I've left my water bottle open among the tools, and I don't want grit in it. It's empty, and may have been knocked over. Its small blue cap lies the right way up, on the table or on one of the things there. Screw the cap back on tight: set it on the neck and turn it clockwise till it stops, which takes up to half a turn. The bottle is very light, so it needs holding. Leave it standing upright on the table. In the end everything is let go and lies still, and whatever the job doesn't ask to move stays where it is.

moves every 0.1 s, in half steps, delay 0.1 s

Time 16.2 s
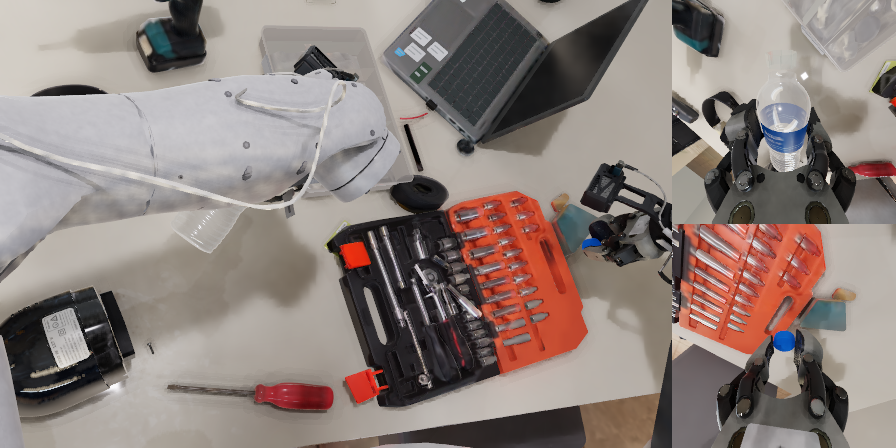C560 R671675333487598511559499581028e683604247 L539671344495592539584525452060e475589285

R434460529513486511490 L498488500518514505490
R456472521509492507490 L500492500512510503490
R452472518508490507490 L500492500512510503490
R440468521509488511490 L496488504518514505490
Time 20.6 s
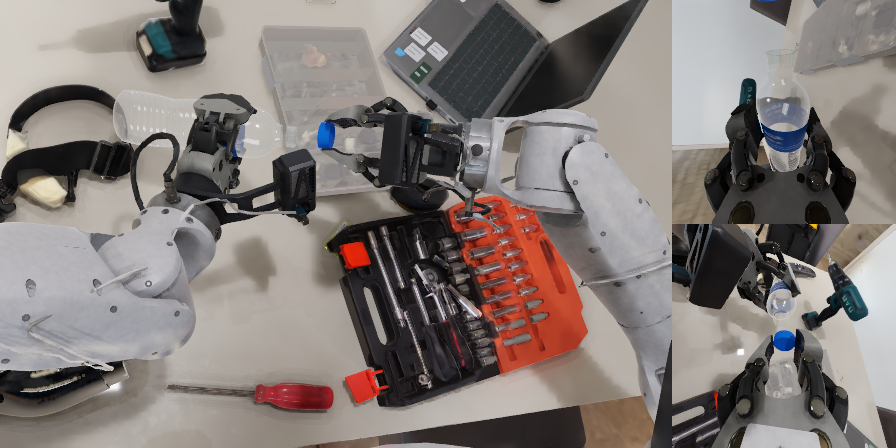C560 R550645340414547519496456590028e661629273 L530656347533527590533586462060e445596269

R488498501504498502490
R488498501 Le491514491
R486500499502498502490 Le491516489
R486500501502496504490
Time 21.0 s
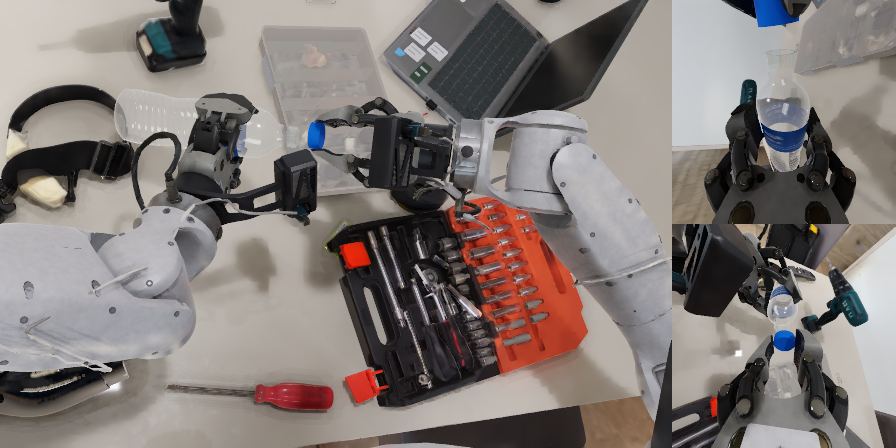C560 R547645340413545519495454589028e660628275 L530656347534527590533586462060e445597268

R488502499e501488508
R490502499502498502490e503484508
R496498502
R500496504
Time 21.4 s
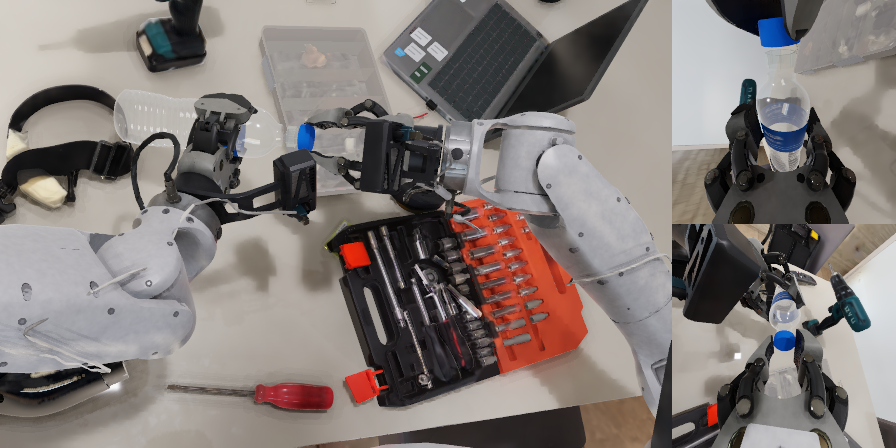C560 R545646339412544517494453588028e660628276 L530656347534527590533586462060e444598268

R502496504
R502496504
R502496504
R500496504
R500496502
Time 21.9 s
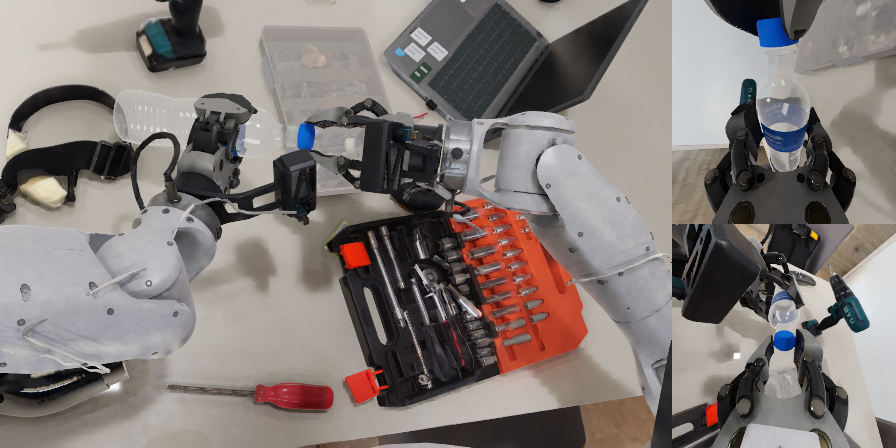C560 R545646340412543518495453588028e660628276 L530656347533527590533587462060e444598268

hold
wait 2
R494504502500500500505
R490508501
R488510501
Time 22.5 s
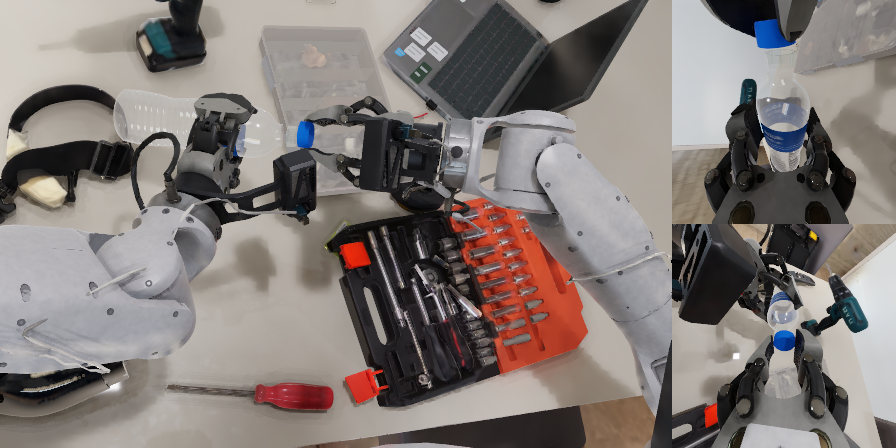C560 R544646340412543518495453588028e659628276 L530656347533527590533587462060e444598267

R488510501
R486510503
R488510505e495492510 L504498496
R494508504478512504500e499490508
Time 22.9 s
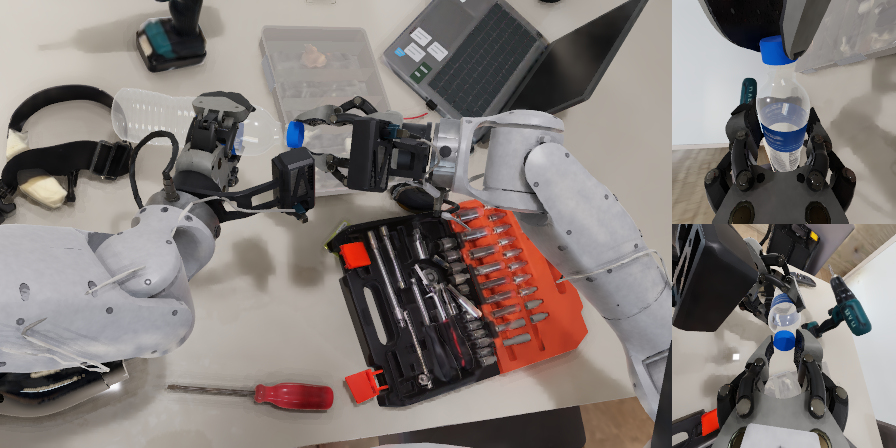C560 R542647340412543518495453588028e658628277 L529656348532527591533587462060e444598267

R498504502457520507500 L506498496
R500504500445526510500 L508498497
R500504500437532511500 L508498497
R500504500441528511500 L506498496
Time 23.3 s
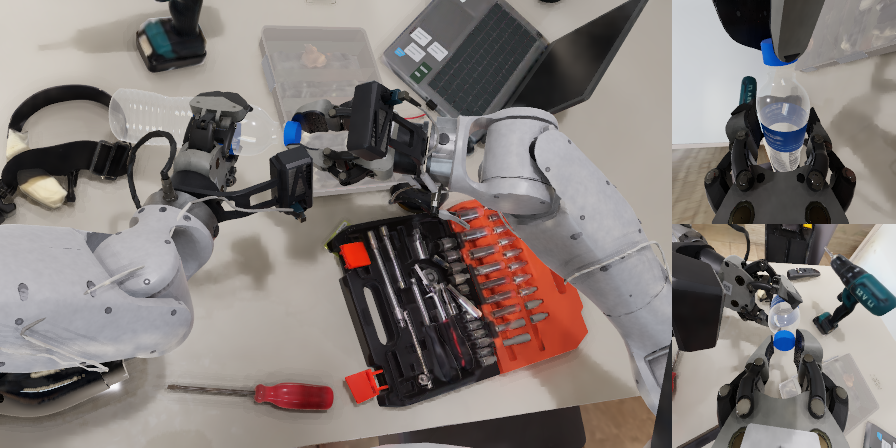C560 R542647341412544518515491598028e658627278 L529656348532527591533587462060e444598267

R498504500449524510500 L506498496
R498504500471514506500 L504498498
R498504498492504501500 L504498498
R498504498 L506498498
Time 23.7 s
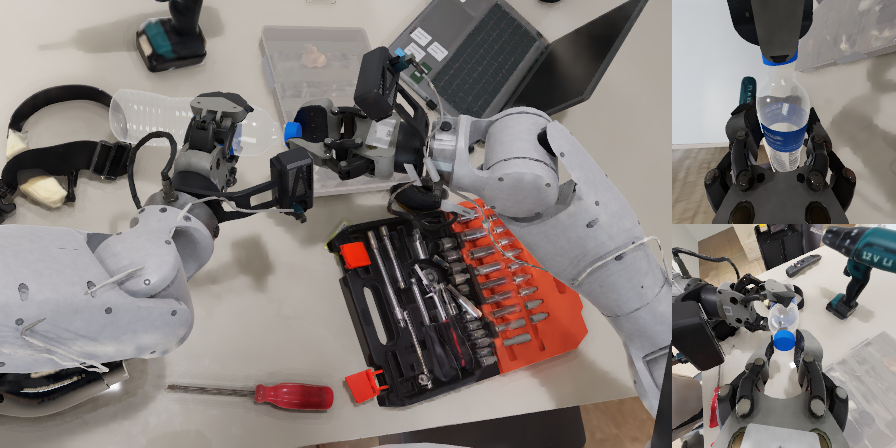C560 R542647341412544518526513596028e658628278 L529656348532528590533587462060e444598267

R498504498 L506498498
R498504498 L504498498
R498504498 L504498498
R498504498 L506498498
R498504498 L506498498
R498504498 L504498498
R498504498 L504498498
R498504498 L504498498
R498504498 L504498498
R498504498 L504498498
R496504500484506503500 L504498498
R494506500469514506500 L504498498
R494506500455522508500 L504498498
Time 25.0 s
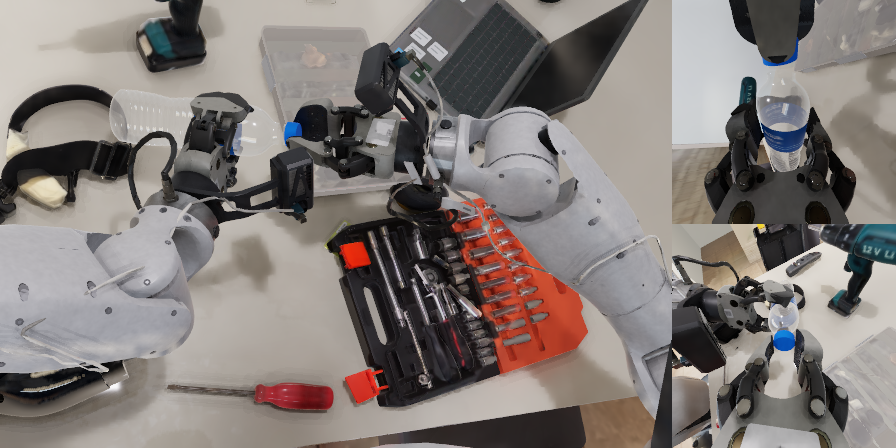C560 R541647341412544517530524592028e657628278 L529656348533528590533587462060e444598267

R496506500443528512500 L506498498
R496504498429534514500 L506498498
R498504498418538518500 L504498498
R498502498416538517500
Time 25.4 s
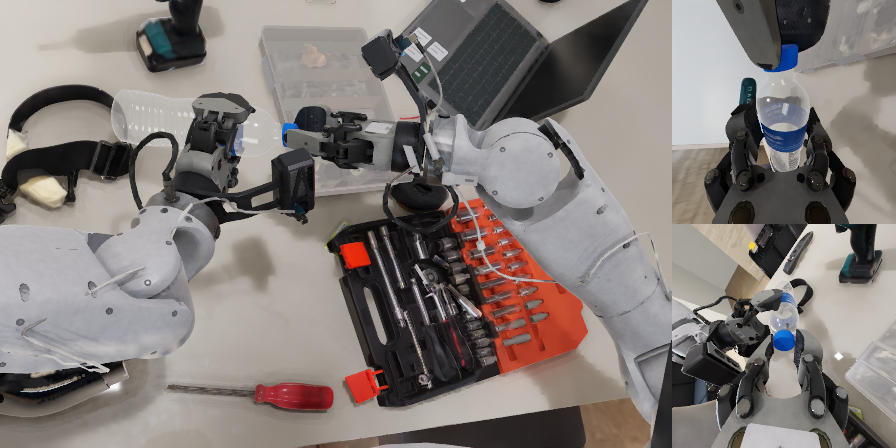C560 R542648341412544517545568558028e656631277 L529656347533527590533587462060e444598267

R496502498416540517500
R496502498416540517500
R494500498416540517500
R494500498418540518500e461554481
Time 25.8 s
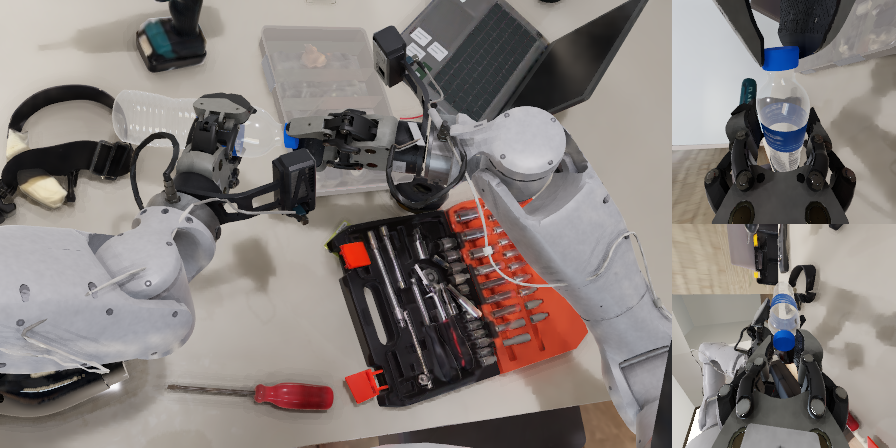C560 R542648341412544516544590492028e652637275 L529656347533527590533587462060e444598267

R494500498418540520500e450564474
R492500497416540521500
R492498497416540521500
R494498498410542519500
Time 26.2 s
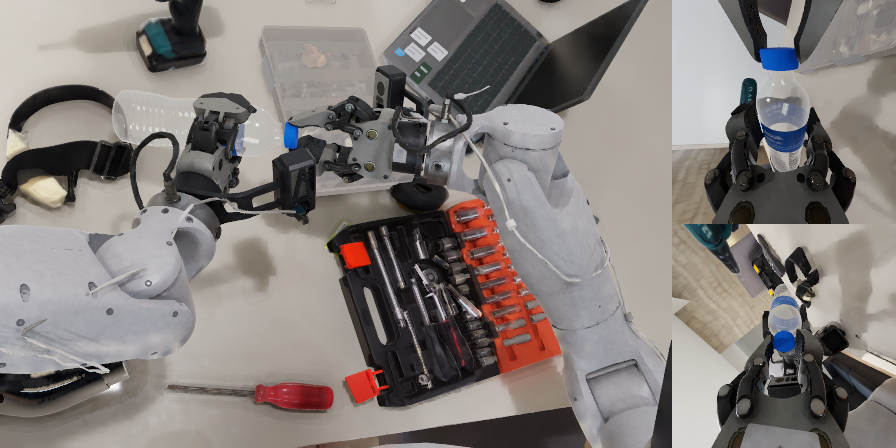C560 R542649342411543517523573436029e646645272 L529656347533527590533587462060e444598267

R494498494400546520500
R495498492400546520500e514486505
R495498490400544520500e523476510 L502506496
R499500488427528512505e521478510 L504508494
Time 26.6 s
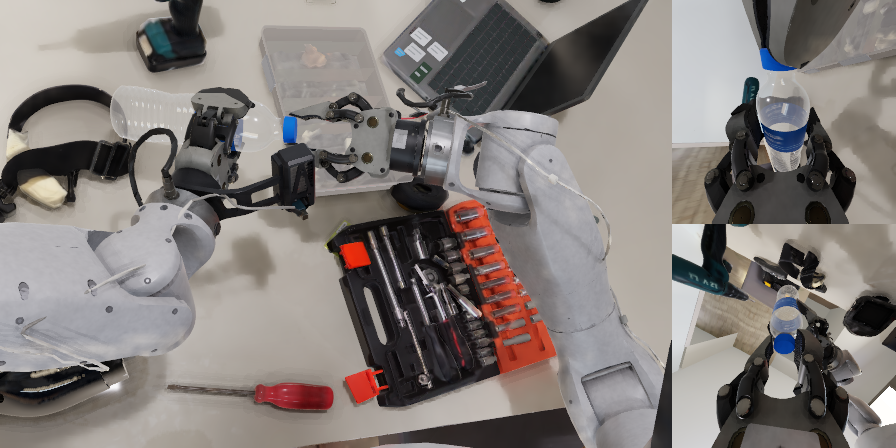C560 R541649342411541519496534406030e646645272 L529655348532526591534587463060e444598267

R499500490461514505500e511486507 L504508494
R498498496492502501500 L502506496
R496498498 L500506496
R496496498 L500504498
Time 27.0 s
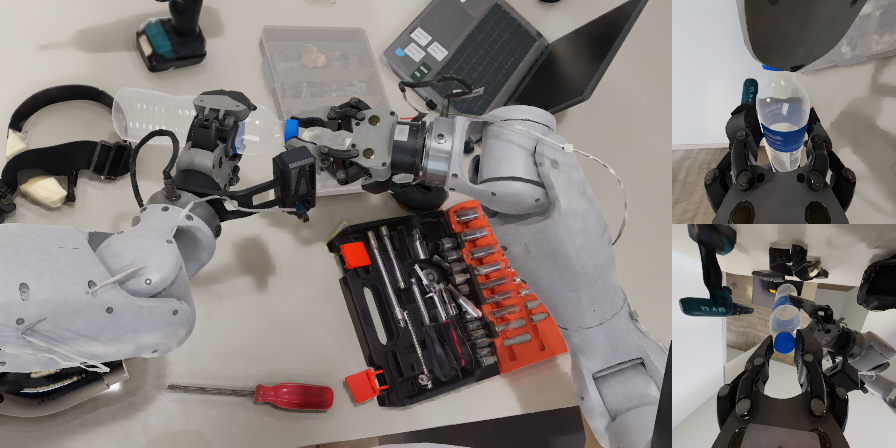C560 R542649341411542517489517402029e648643273 L529655348533527591533587462060e444598267

R496496498 L500504498
R496496498
R496496498
R496496498
R496496498
R496496498
R496496498
R496496498
R496496498471514508490
R496496498443528512490
R498496498463518507490
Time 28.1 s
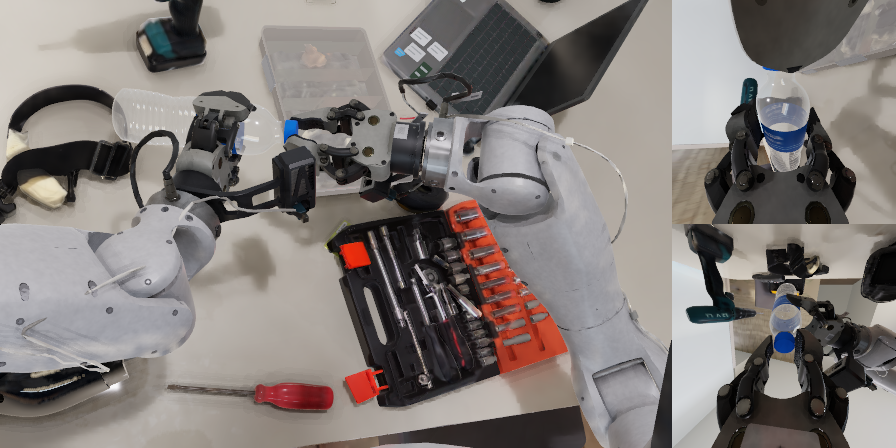C560 R541649341411542517479496402029e648643273 L529656348533527590533587462060e444598267

R498498500492504503490
hold
hold
R498498500500500502530
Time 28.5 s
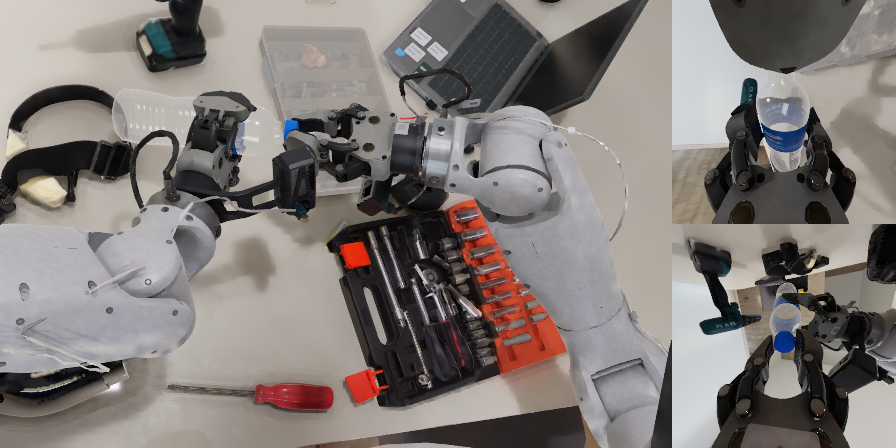C560 R542649341411542517477492403029e648643273 L529656348533527590533587462059e444598267

R498498500500500502530
R500502500500500500521 L496500502
R502504500500500500505 L489500507
L492498505
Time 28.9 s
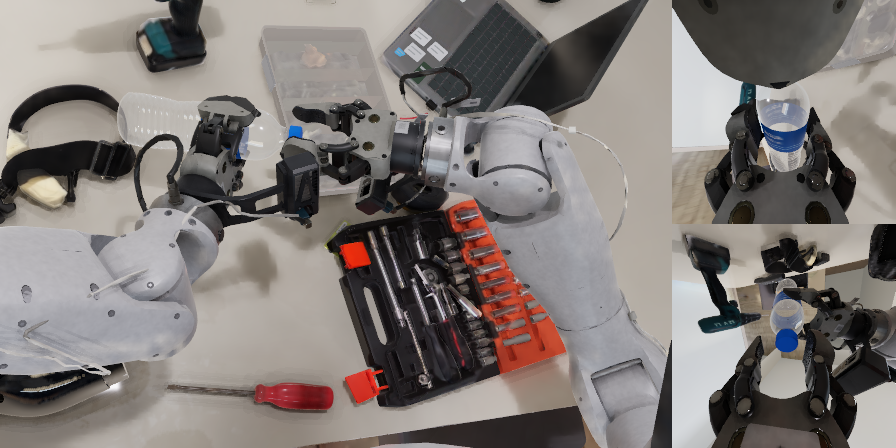C560 R541648340410541517478492403057e648643272 L531656347534527590532586461059e444598268

L492498505
L496500504
R510496499
R518492497
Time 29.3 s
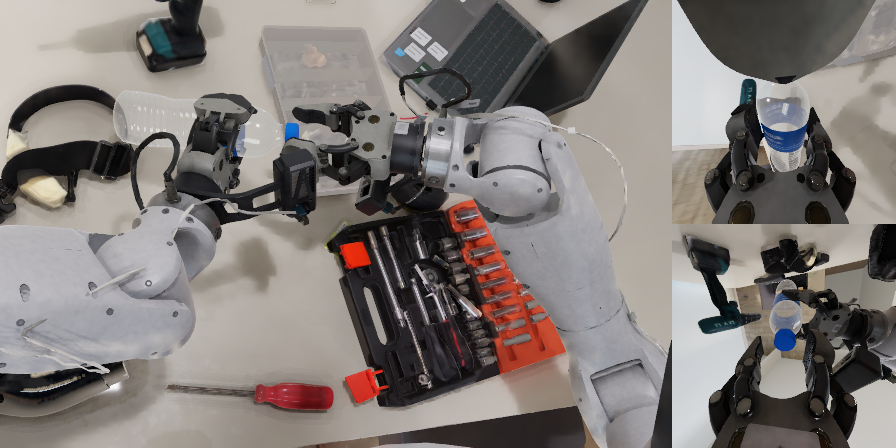C560 R542648341411541517477492403057e649643272 L530656347533527590533587462059e444598267

R541480495 L502500496500500496490
R559470495 L502500494501498490490
R542480499 L502500494500498494490
R534470499 L505500490501496488490
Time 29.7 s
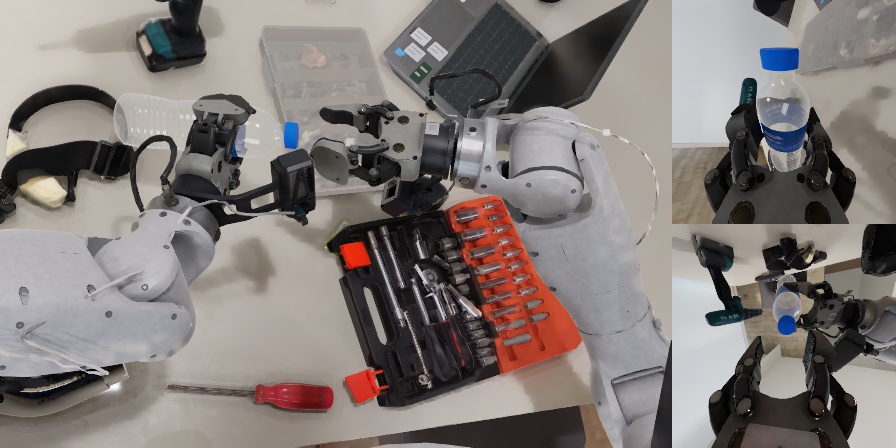C560 R550644340411541518477492403057e654640270 L530656347533526591536585463059e444600267

R537452493 L509496487502494480490e495542486
R536450501e510490499 L511502485499496482490e493546483
R520444500e497496508 L507500485500492478490
R505432492 L509494483500488472490
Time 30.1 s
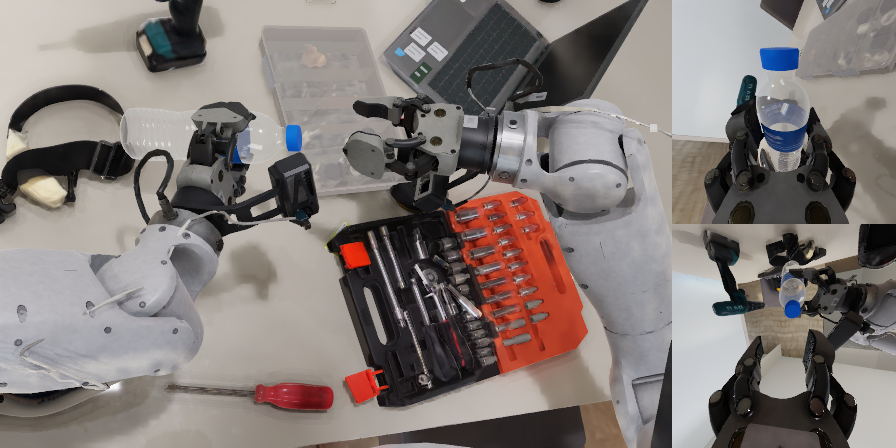C560 R556635339411542517477491403057e657638270 L530655345532519593550580466059e443607264

R498442494 L511498483500492478490e500550480
R496456496 L514496481500492476490e498562472
R496464496e479506514 L508494479501488468490
R496474496e475514510 L514494475501488464490
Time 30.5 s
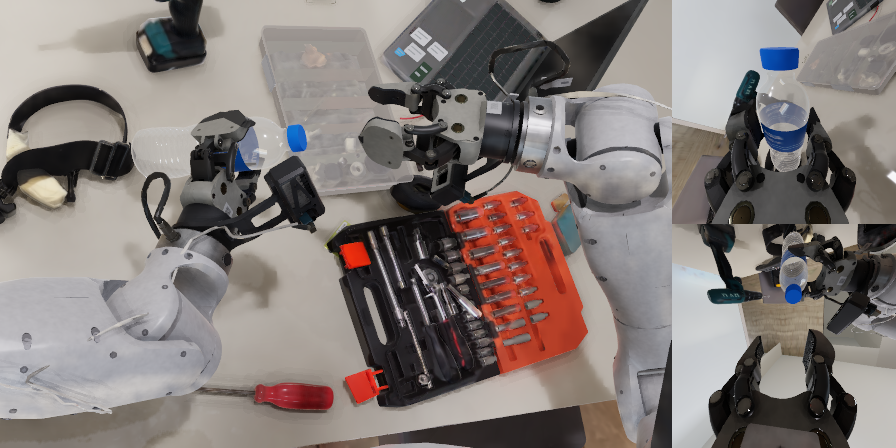C560 R556626338411542518477492403057e656637272 L532654341527513595567569472059e444617260

R494486498 L516496475501488464490e514566471
L516500475499488464490e518594445
L512504475499486462490
Re484512503 L510512479499486462490
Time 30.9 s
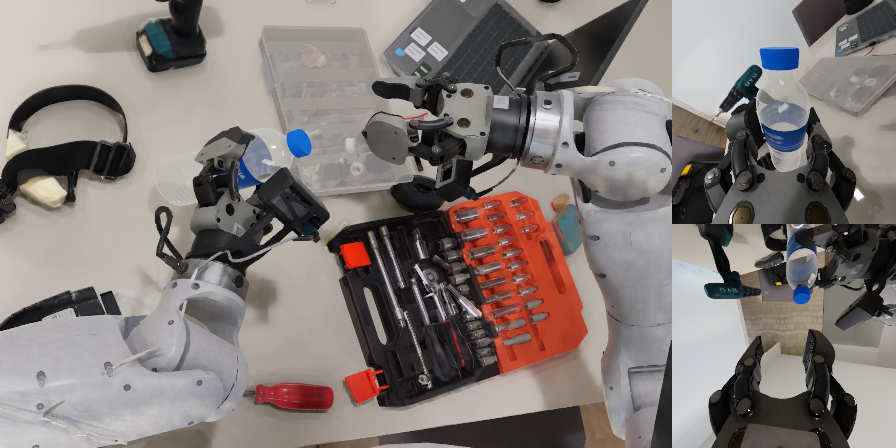C560 R555624338410541517478492403057e653638273 L535652336521505598584549479059e448632252

Re482514503 L507520483499486464490
R498498498 L501526486499484464490e553592410
L499530490499484462490e559580410
L496534494499484464490
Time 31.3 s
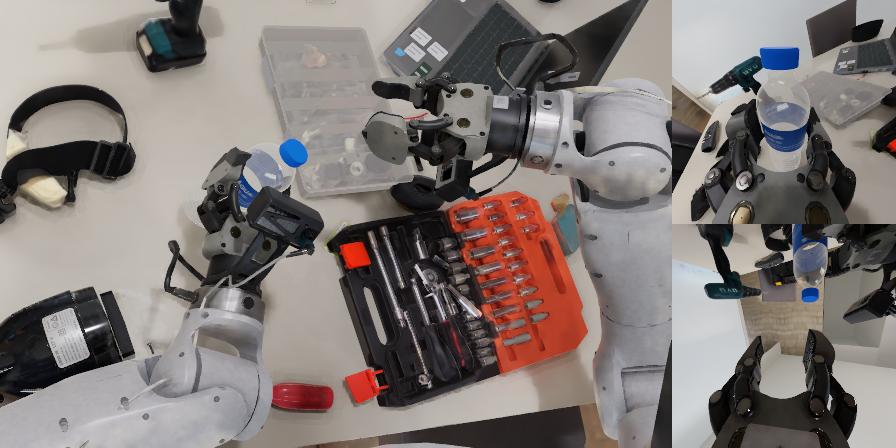C560 R555624338411541518477492403057e652640273 L537655334513499599596525488059e457648238

L496534496499486466490
L498522498498492480490
Re486508503 L496520500497494488490e542528447
Re486508503 L496514502501494486490e549530440
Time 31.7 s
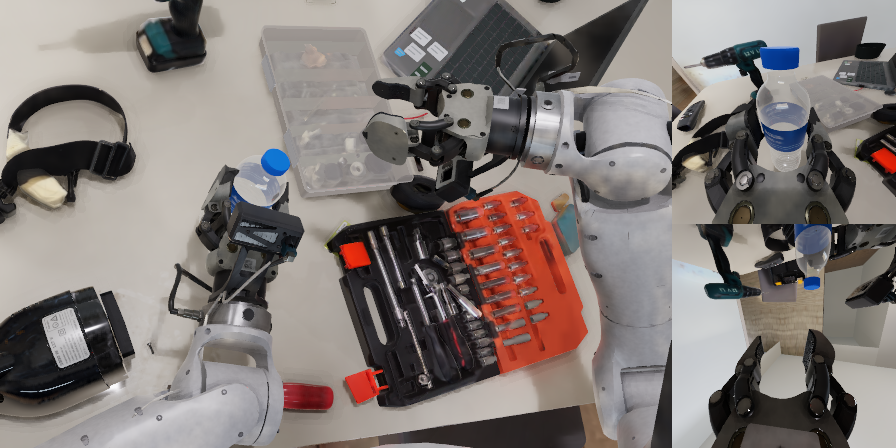C560 R556625338411542518477492403057e651640273 L538659333507497600599509493059e466656228

L492522497499492486490
L496516500499494492490
L498510500e531512466
L498512500498498496490e535512459
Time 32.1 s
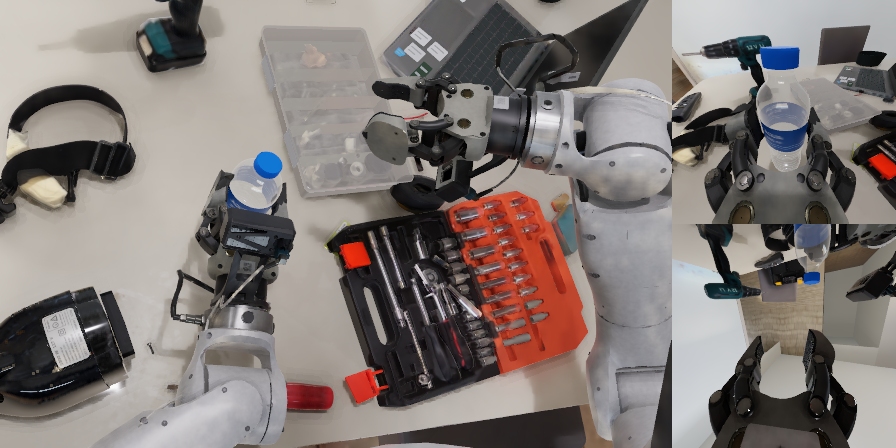C560 R555624338410541517478492403057e650641273 L537662333504496600600503496059e472660220

L494518500
L496512500
L498508502e526506472
L500504500e526506472
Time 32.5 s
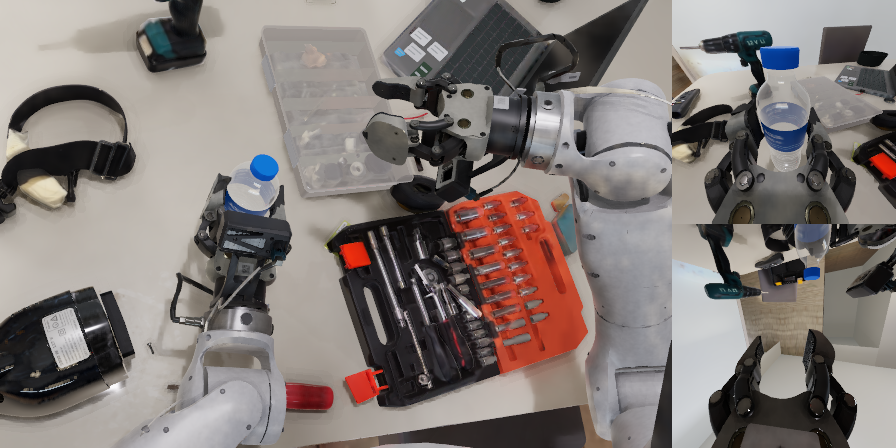C560 R555624338411541517477492403057e650641273 L537664333503497600600502497059e476661216

L494506500
L496504500
L498502500
hold
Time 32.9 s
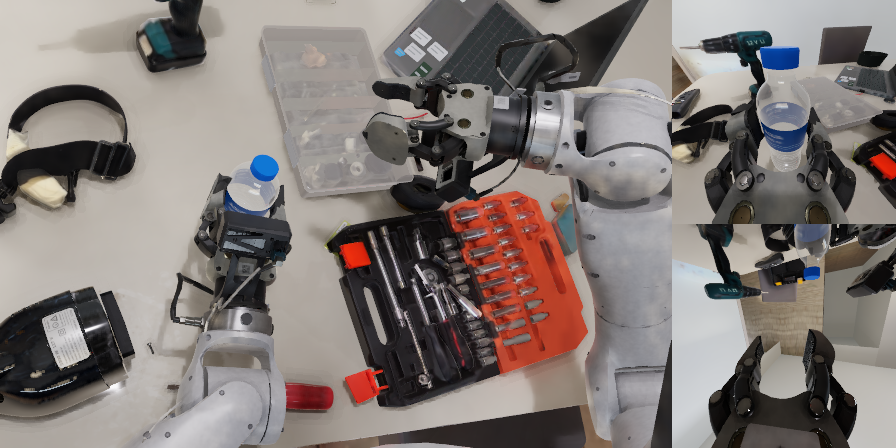C560 R555624338411541517477492403057e650641273 L537664333502497600600501498059e479662213

hold
L500502500500500500514
L500500500500500500507
L500500500500500500535
L500498500500500500529e513502487
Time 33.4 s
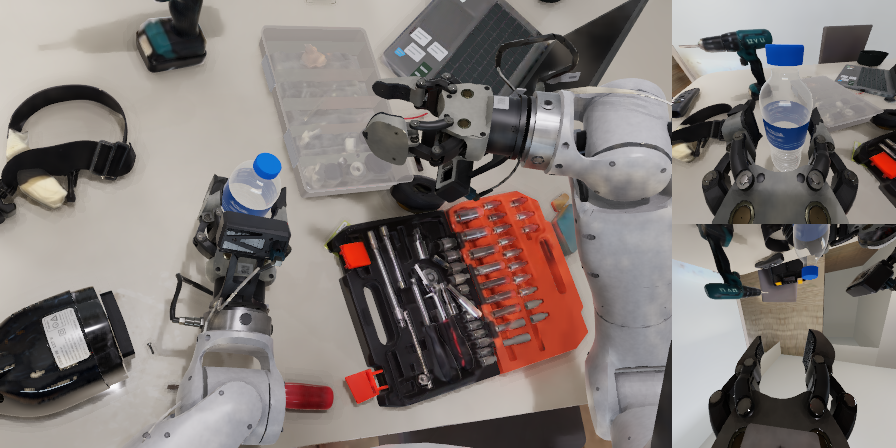C560 R555624338411541517477492403057e650641273 L537664333502498600600501498077e479662213

L500496500502500500519e513502487
hold
hold
hold
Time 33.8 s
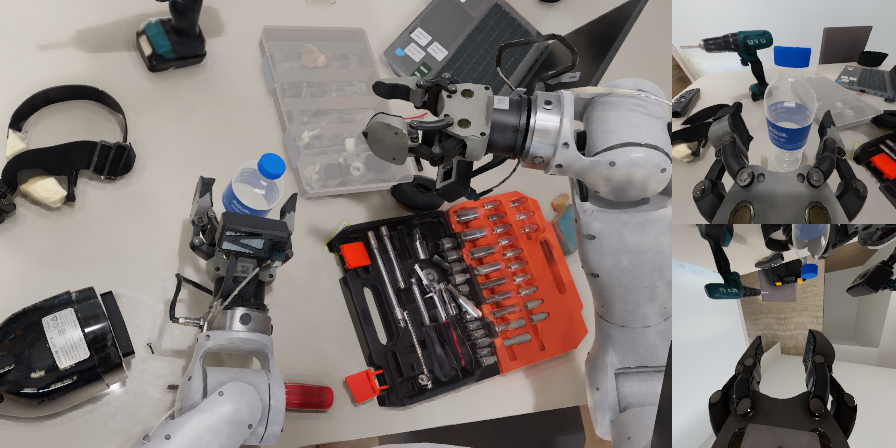C560 R555624338411541517477492403057e650641273 L536664333502497600600501498095e480662212

hold
L501498492
L499496482
L499486462
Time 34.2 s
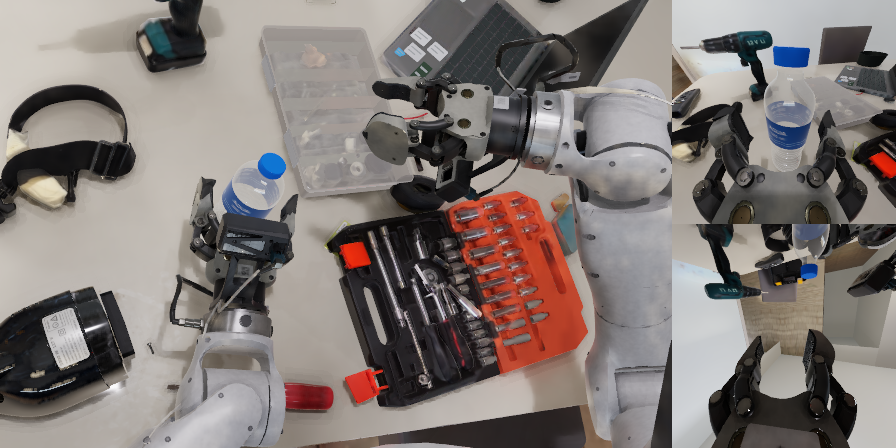C560 R555624338411541517477492403057e650641273 L536664332502497600600501498095e481662209

L502482452e511494441
L503486464e521496443
L495484463
L496470454
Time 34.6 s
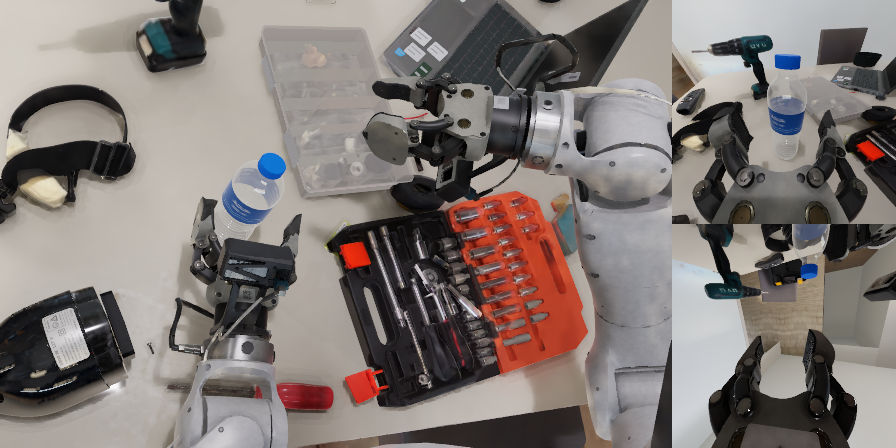C560 R555624338411541517477492403057e650641273 L536660324502497600600501498095e481661201

L499470460
Re498498504 L502486480e497494482
Re498498504 L500496494e492498501
L501490492
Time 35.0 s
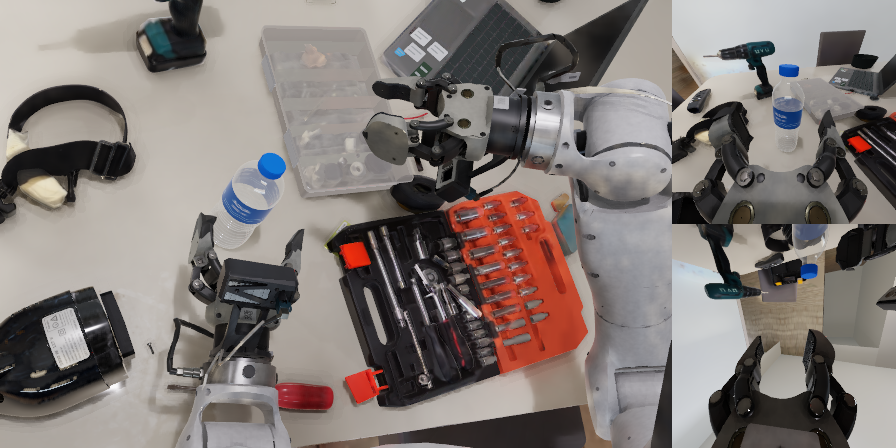C560 R555624338411541517477492403057e650641273 L536657319502497600600501498095e479659198

L503488492
L502492496
hold
hold
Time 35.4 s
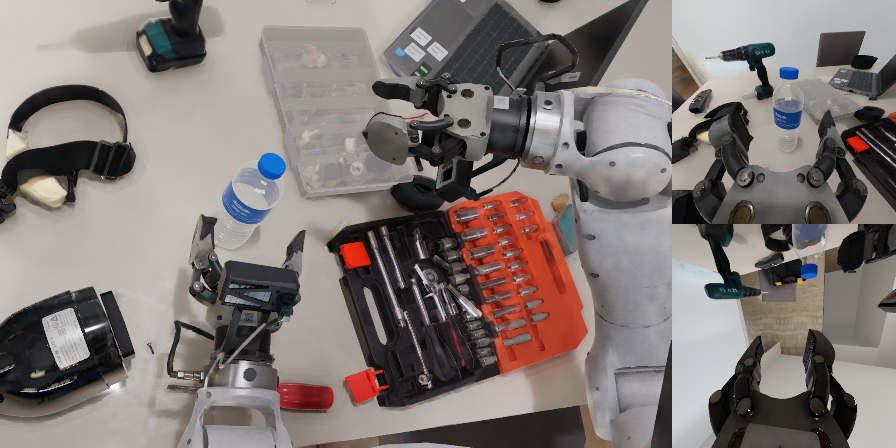C560 R555624338411541517477492403057e650641273 L536655318502497600600501498095e478659198

hold
hold
hold
hold
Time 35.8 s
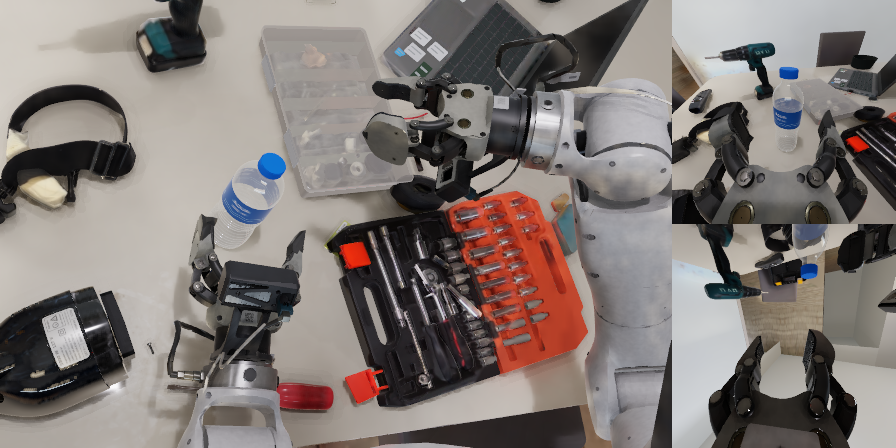C560 R555624338411541517477492403057e650641273 L536655318502497600600501498095e478659198

hold
hold
hold
hold
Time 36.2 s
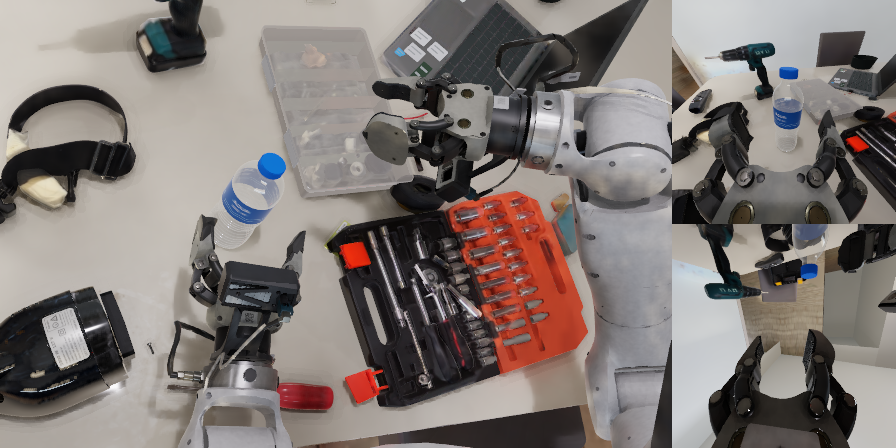C560 R555624338411541517477492403057e650641273 L536655318502497600600501498095e478659198

hold
hold
hold
hold
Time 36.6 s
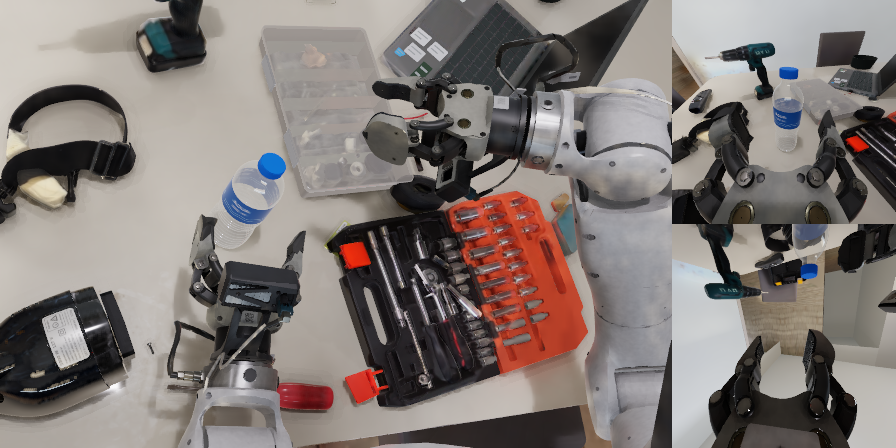C560 R555624338411541517477492403057e650641273 L536655318502497600600501498095e478659198

done
